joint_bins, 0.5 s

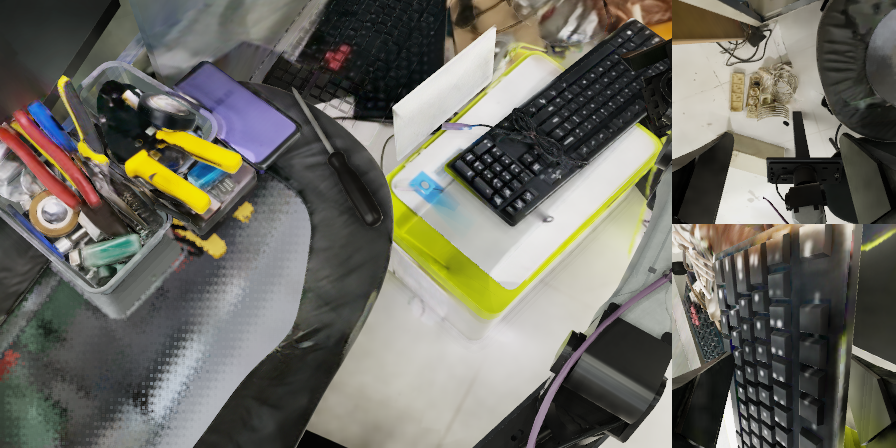R joints -72 184 124 19 -24 44, 277 -858 154, 60 -53 -60, -70 2 -72, 87. L joints 12 86 110 -87 5 11, 276 361 702, 46 1 -89, 1 -100 0, 87. Camera 36 -37 1215, 31 -26 -92, -64 -77 0

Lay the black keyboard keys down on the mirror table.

128 122 123 127 128 128 255 128 128 128 128 128 128 255
